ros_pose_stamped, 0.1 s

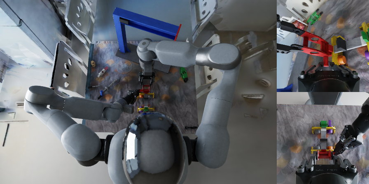R 382 -7 159, -26 -1 -97, -1 100 -1, 46. L 373 37 75, 62 -49 -61, -71 -1 -70, 14. Camera -8 28 1217, 31 1 -95, 2 -100 -1
right_pose: {position: {x: 0.3820, y: -0.0066, z: 0.1587}, orientation: {x: 0.007, y: -0.991, z: 0.004, w: 0.130}}
right_gripper: {position: 0.0459}
left_pose: {position: {x: 0.3732, y: 0.0372, z: 0.0750}, orientation: {x: -0.568, y: 0.696, z: -0.430, w: 0.094}}
left_gripper: {position: 0.0145}

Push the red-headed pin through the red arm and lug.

right_pose: {position: {x: 0.3801, y: -0.0053, z: 0.1589}, orientation: {x: 0.006, y: -0.992, z: 0.004, w: 0.126}}
right_gripper: {position: 0.0000}
left_pose: {position: {x: 0.3722, y: 0.0353, z: 0.0759}, orientation: {x: -0.567, y: 0.696, z: -0.431, w: 0.091}}
left_gripper: {position: 0.0000}
